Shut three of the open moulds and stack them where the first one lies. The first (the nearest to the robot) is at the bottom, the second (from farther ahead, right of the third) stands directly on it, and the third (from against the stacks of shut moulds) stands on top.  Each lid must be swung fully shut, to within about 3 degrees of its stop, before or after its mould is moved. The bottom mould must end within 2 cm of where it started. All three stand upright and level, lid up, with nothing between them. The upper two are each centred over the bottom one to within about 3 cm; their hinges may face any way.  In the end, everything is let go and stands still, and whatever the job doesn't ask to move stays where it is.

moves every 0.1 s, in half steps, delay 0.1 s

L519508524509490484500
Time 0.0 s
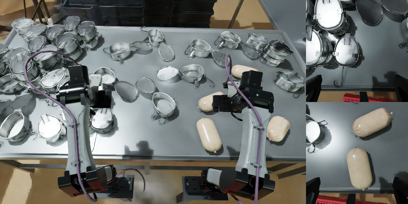C557 R578665356500589546600501497090 L443662361501588548600500498090

L537514547519482467500
L561534575528468446491
L576540596534458431491
L582544608536452425490
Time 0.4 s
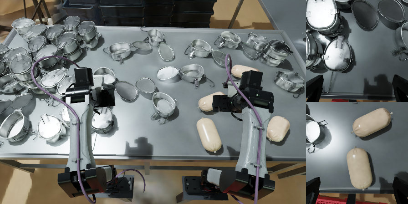C557 R578665356500589546600501497090 L449671367510584553598483509081

L579544616536448422494
L575544618537446423491
L571546620536446422494
L562544618536444427492
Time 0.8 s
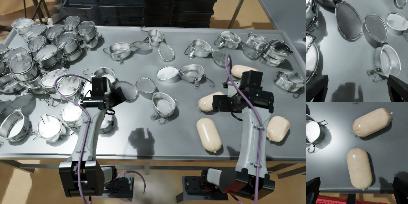C557 R578665356500589546600501497090 L462688382523572566579447531070

L550536617538442431495
L549524611540442433492
L546518609542444434495
L548518606541446431492
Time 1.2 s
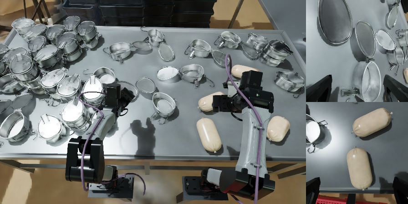C557 R578665356500589546600501497090 L472702395524559577550424542060

L550518604542446429495
L548510600541448431493
L546500596542452434495
L534500568530466453500
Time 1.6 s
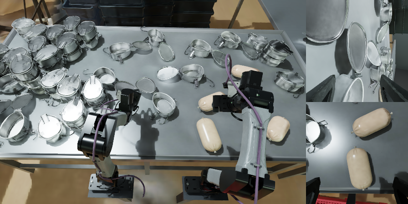C557 R578665356500589546600501497090 L482715406520545587518411542052

L524504545519480472500
L510484530515490484500
L505476524513494490500
L501478518509496494500
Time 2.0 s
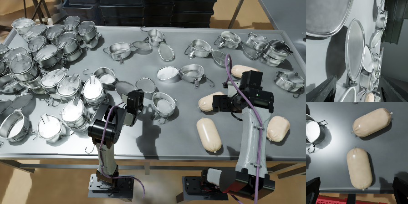C557 R578665356500589546600501497090 L484716409519540590509408539052

L501482516508496496500
L502486514507496498500
L500488513506496499500
L500490513504496498500
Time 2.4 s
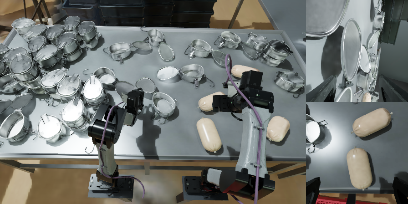C557 R578665356500589546600501497090 L484716409519539590508408538052

L502490511
L502490511
L502492511
L502490511
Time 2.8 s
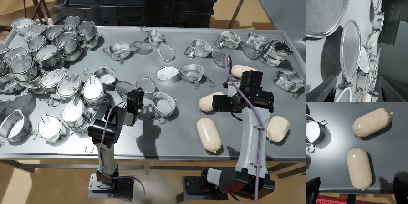C557 R578665356500589546600501497090 L483715409518539590507408538052

L502492511
L502492511
L503492510
L502492511
L502492511
L502492511
L507496525510500497500
L512502541515502496500
L515526551514504498500
L516546549513508500500
L516548552509508502500
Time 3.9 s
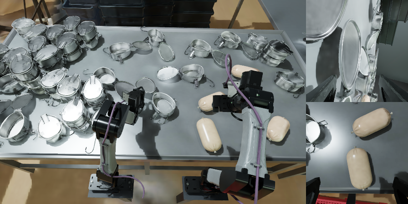C557 R578665356500589546600501497090 L485721415519536591507407535052

L517544555506506502500
L513536557500504503500
L508538553495504504500
L503530550494504508500
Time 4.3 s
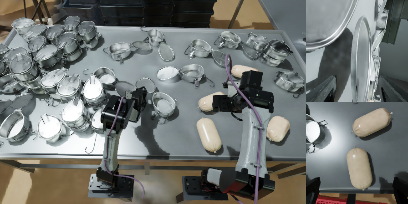C557 R578665356500589546600501497090 L489729425520535591507406534052

L501530546494506511500
L494482538504510521500
L489438532513514530500
L495408514528526546494
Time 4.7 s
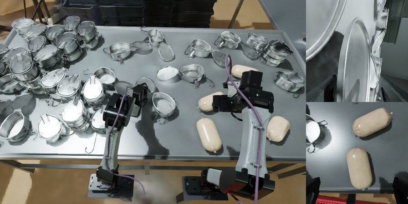C557 R578665356500589546600501497090 L488729430521536591514407534052

L506380502544540558494
L518376493553548567500
L524378488558552570500
L529382484562552571500
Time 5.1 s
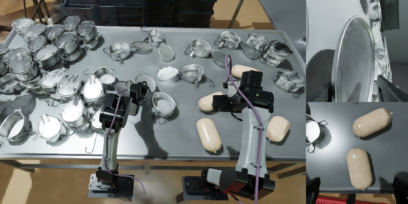C557 R578665356500589546600501497090 L489720428530532590549414514047

L532386481566552572500
L535388473569552571495
L537390470572552571495
L537394463572550571495
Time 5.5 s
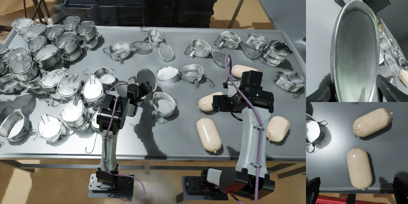C557 R578665356500589546600501497090 L492715424542526587574435483042

L541398458575552570500
L539408454573552569495
L536416452573552569500
L533428449573550569494
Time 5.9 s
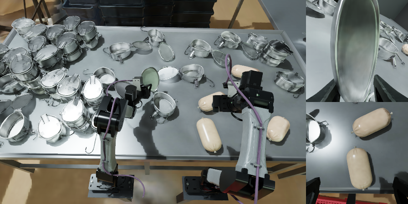C557 R578665356500589546600501497090 L496710419553521582582464456038

L531436448572550568495
R494514538508488496500 L535442446573544569494
R491526576514478491500 L538446446575540570500
R478546623525462486493 L530462450571526575495
